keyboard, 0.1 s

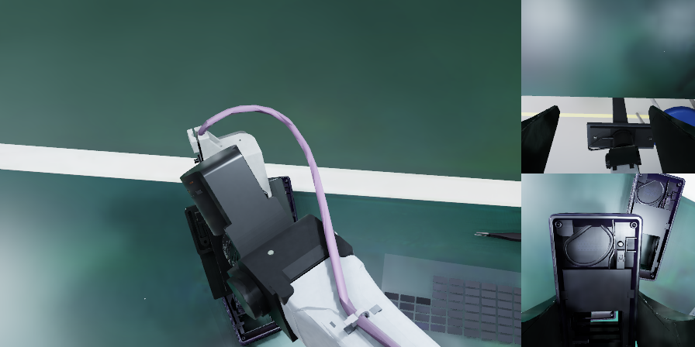R -16 709 236, -18 86 48, 94 0 34, 55. L -297 499 227, 2 90 43, 100 1 -7, 87. Camera 809, 0 90 44, 100 0 0

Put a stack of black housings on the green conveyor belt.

R> d11 r1 w17 e2 x5
